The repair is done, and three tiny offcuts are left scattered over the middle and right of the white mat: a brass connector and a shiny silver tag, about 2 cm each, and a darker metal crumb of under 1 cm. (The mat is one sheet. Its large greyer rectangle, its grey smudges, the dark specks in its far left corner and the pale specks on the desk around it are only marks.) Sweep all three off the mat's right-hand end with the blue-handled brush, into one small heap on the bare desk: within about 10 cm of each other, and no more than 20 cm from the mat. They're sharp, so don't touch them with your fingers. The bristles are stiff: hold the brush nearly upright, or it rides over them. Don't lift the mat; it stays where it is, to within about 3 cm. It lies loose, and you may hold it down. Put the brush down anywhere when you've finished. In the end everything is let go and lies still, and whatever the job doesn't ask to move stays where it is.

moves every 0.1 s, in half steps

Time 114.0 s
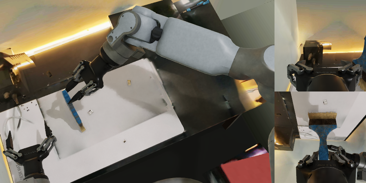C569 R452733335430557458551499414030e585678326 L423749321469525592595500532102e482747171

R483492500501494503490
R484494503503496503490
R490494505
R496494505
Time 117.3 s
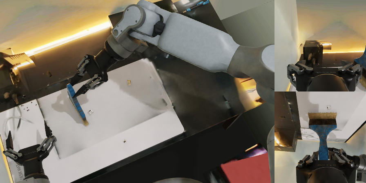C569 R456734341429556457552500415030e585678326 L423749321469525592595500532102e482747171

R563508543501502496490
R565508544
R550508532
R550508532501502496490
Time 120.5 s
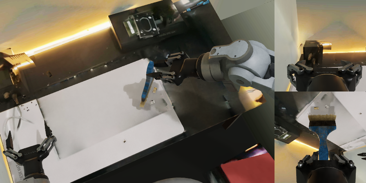C569 R512727356427563526465499406030e645668294 L423749321469525592595500532102e482747171

R492488499
hold
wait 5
R487502482500488500490
R477504466500476500490
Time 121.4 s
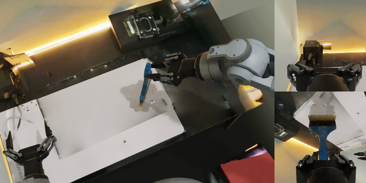C569 R510726354426563523469499405030e645668294 L423749321469525592595500532102e482747171

R471504459500468500490
R469504456500464500490
R466504455499464502490
R466504453499464502490
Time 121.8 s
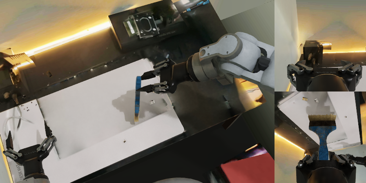C569 R503727342422563501498499400030e640669300 L423749321469525592595500532102e482747171

R466506453500462500490
R466506453500462500490
R466504455500464500490
R466504453500464500490
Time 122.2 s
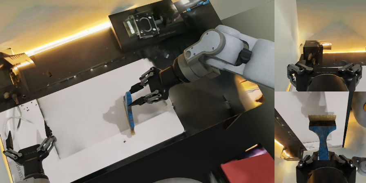C569 R496728331425563479526499404030e632671307 L423749321469525592595500532102e482747171

R466504453499462502490
R466506453499462502490
R466506455500464500490
R465506452500464500490
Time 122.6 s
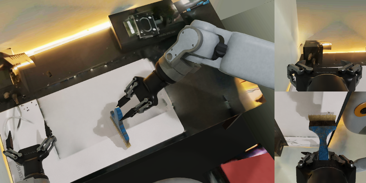C569 R489728320434562458552499415030e620672315 L423749321469525592595500532102e482747171

R465504452500462500490
R466506453500462500490
R469510458499462502490
R472514462500464500490
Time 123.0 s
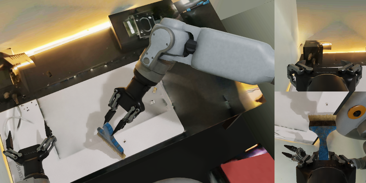C569 R483729310446562443573499431030e607673322 L423749321469525592595500532102e482747171

R495530496500480500490
R516538525500492500490
R538532553
R542514559
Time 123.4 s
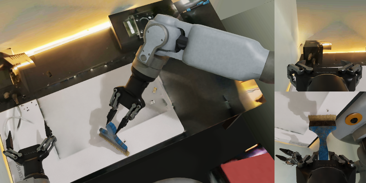C569 R486734313453562437580499440030e602674324 L423749321469525592595500532102e482747171

R544506564501504498490
R547506567503504497490e513472499
R536504552e508468501
R540506554
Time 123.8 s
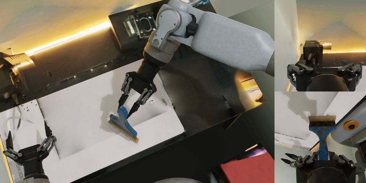C569 R493734324453563438579499439030e603670324 L423749321469525592595500532102e482747171

R545506558
R536506552501504498490
R538506553503508497490e511474500
R545506556503510497490e516470497
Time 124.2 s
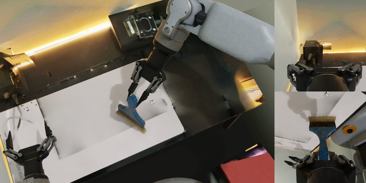C569 R500734333452563439578499438030e605668323 L423749321469525592595500532102e482747171

R543506550503510497490
R544506547501520496490
R552506550501528496490
R550506543501524498490
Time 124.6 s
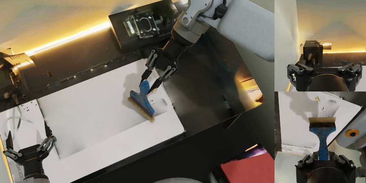C569 R509734344445565448568499427030e612665320 L423749321469525592595500532102e482747171

R550506536501524498490e549478478
R555506536501530498490e556476470
R556506534501526496490
R558504528500524496490
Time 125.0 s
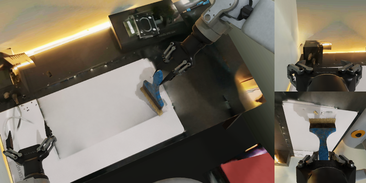C569 R517735350437566458555500417030e621662316 L423749321469525592595500532102e482747171

R560504529500528496490
R549506523501522498490
R547506518501510498490
R552506520499506497490
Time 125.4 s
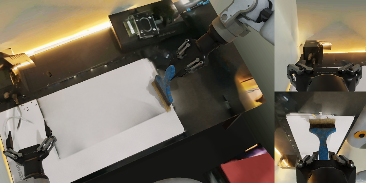C569 R527735355433567467544499410030e629662310 L423749321469525592595500532102e482747171

R563508530501506498490
R564508533
R561506530501502498490
R558506528
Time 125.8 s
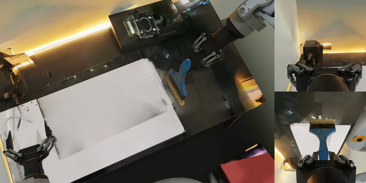C569 R539735361433567468543500410030e631661309 L423749321469525592595500532102e482747171

R538506519
R511486506e503484499
R491466495e503476497
R485452494
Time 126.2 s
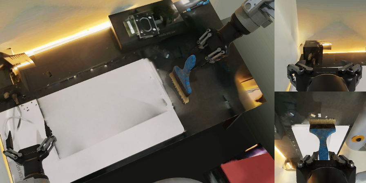C569 R540731362434568468542499409030e632659308 L423749321469525592595500532102e482747171

R486452492
R493472495
R498488499
hold
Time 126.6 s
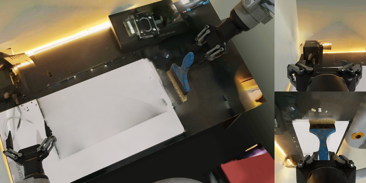C569 R539726361433568468542499409030e632657308 L423749321469525592595500532102e482747171

R504500501
R504500501
R504500501
R504500501
R504500501
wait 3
R503502510508500486490
R506502519514498475490
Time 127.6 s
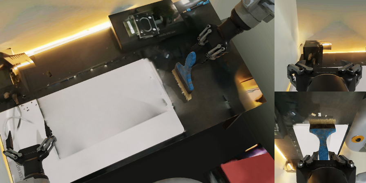C569 R541728362437572470541499409030e633657307 L423749321469525592595500532102e482747171

R494494521519494473490
R495498524520492469490
R495502524520492469490
R498506523520494469490
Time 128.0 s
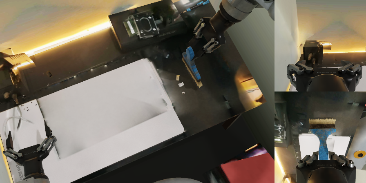C569 R542728368458589481545502411030e627650311 L423749321469525592595500532102e482747171

R499514521520494469490e463452518
R498518523520492469490e456446520
R506524524520492465490
R504526523519494467490
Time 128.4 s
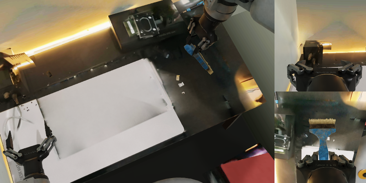C569 R543731373477597492548504412030e620643314 L423749321469525592595500532102e482747171

R500532522519494467490
R500538522519494467490e430452521
R500542522519492467490e420448519
R512544524520494463490
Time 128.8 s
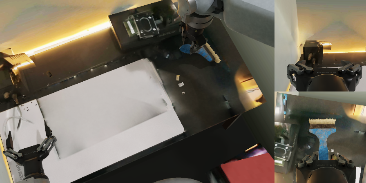C569 R543740379504600509552505415030e605635319 L423749321469525592595500532102e482747171

R510550525520494465490
R505558521519492467490
R506564519517494466490e389484518
R506566517517494466490e374488516
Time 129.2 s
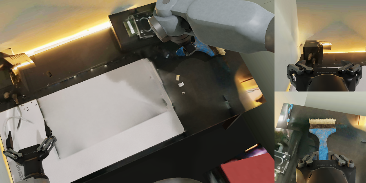C569 R543751384526594523556505418030e587633323 L423749321469525592595500532102e482747171

R515566523520494463490
R513572518519496467490
R507554505510496478490e411522505
R504548501506496483490e418516497
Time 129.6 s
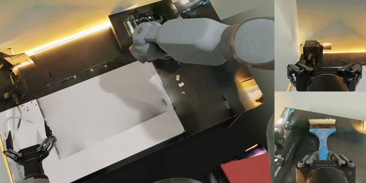C569 R545763387542585533559503419030e568637325 L423749321469525592595500532102e482747171

R507538515511496483490
R503544508508496486490
R504534501504498489490e446522495
R501526503503498493490e453512493
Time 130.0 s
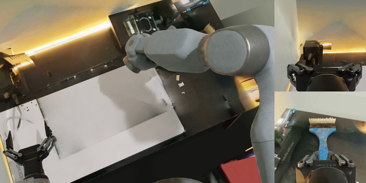C569 R545769388547580537560502420030e558642325 L423749321469525592595500532102e482747171

R502522501502498494490
R503522499
R501522496501498498490
R501520496
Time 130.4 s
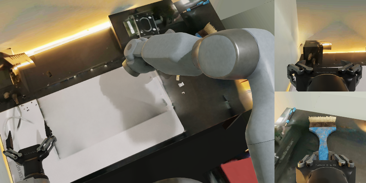C569 R545772389549578539560502420030e554644324 L423749321469525592595500532102e482747171

R500520496500498496490e476514495
R500520496e474514496
R499516497
R501510498
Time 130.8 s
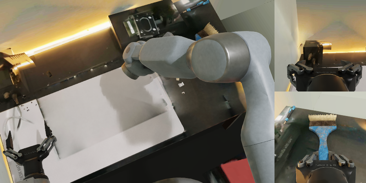C569 R545775389550577540561502420030e551646324 L423749321469525592595500532102e482747171

R499506497
R500506496
R500506496
R499506497
R499506497
R500506496
R500504496
R499504497
R499504497
R500504496
R500504496
R499504497
R499506497500500500527
R499508497500500500527
R500504496501500498523
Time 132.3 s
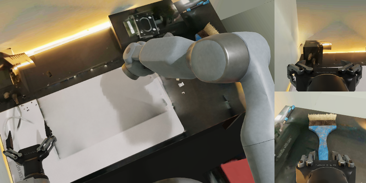C569 R546776389550577540560502420052e551646324 L423749321469525592595500532102e482747171

R499500497501498498507
R493474495
R492448493
R482420491
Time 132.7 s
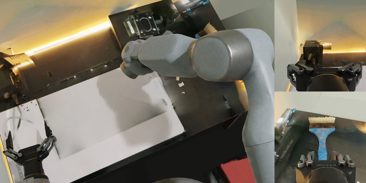C569 R545771388550577540561501420055e551643323 L423749321469525592595500532102e482747171

R476408484
R473416486
R475430488
R486464492
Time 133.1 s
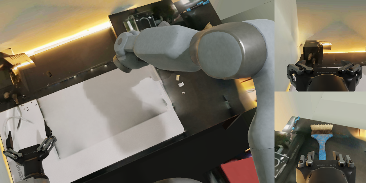C569 R541754385550577540561502420055e551630319 L423749321469525592595500532102e482747171

R493488497
R500502496
R500502496
hold
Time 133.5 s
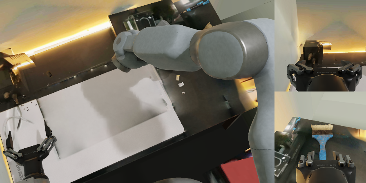C569 R540753385550577540561502421055e551629319 L423749321469525592595500532102e482747171

hold
hold
hold
hold
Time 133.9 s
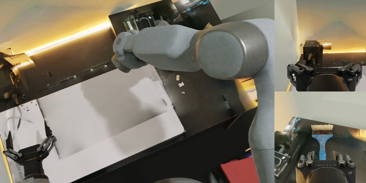C569 R540753384550577540561502421055e551629319 L423749321469525592595500532102e482747171

hold
hold
hold
hold
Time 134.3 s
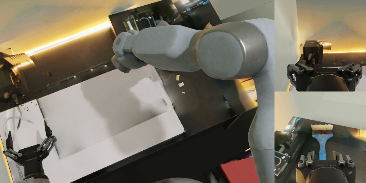C569 R540753384550577540561502421055e551629319 L423749321469525592595500532102e482747171

hold
hold
hold
hold
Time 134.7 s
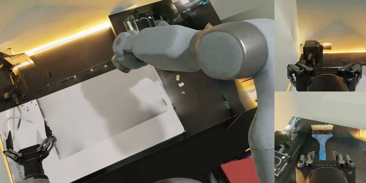C569 R540753384550577540561502421055e551629319 L423749321469525592595500532102e482747171

done
